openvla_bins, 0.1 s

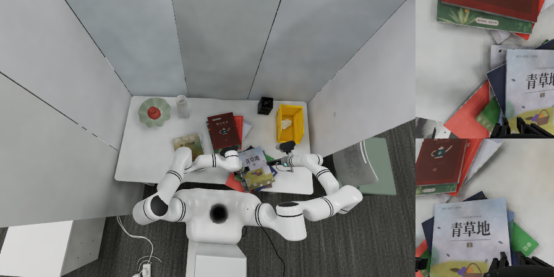R 368 142 1262, -31 14 94, 92 -22 34, 19. L 203 199 1237, 30 33 90, 91 -37 -16, 14. Camera 1310, 0 -30 -95

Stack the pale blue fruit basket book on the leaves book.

128 128 130 128 128 128 80 128 129 130 128 128 128 53
